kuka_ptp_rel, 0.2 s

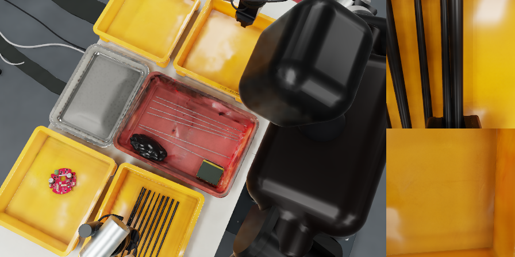R joints -12 -44 -20 -112 -45 108 -80, 252 -424 156, -1 -3 -100, -9 -100 3, 45. L joints -34 59 -28 -77 59 69 -18, 326 392 27, 0 -1 -100, 100 5 0, 14. Camera 166 204 1104, 9 -20 -97, -91 -42 0

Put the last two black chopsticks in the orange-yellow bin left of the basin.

R: PTP_REL {A1 -0.57, A2 0.48, A3 1.10, A4 -0.80, A5 0.56, A6 0.43, A7 1.32}
L: PTP_REL {A1 -0.11, A2 0.05, A3 -0.18, A4 -0.25, A5 -0.46, A6 0.19, A7 -0.31}
L: GRIP(26.0)
